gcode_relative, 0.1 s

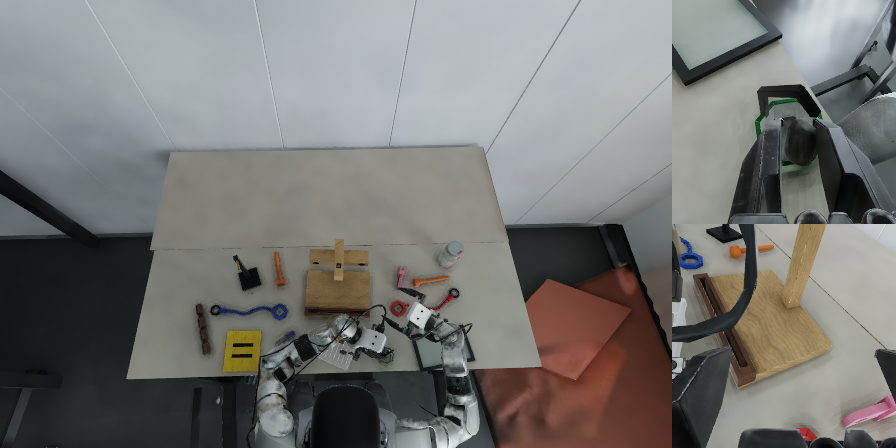R 315 -137 131, 54 76 -36, 84 -49 21, 82. L 192 -113 46, -34 -74 -58, -91 40 2, 15. Camera 78 22 1104, 44 1 -90, 3 -100 1

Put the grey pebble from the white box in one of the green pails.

T2 G91 G1 X0.0 Y0.0 Z0.0 A0.0 B0.0 C0.0 S0.3
